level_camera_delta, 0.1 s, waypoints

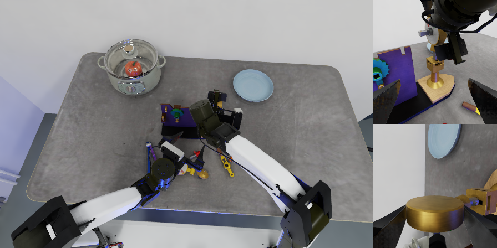R 121 626 403, 27 51 82, -4 85 -52, 70. L 29 652 269, 55 20 81, 83 0 -56, 88. Camera 820, 1 89 46, 100 -1 0

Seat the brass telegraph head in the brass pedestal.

R500505500501499500459 L500500500500499501501
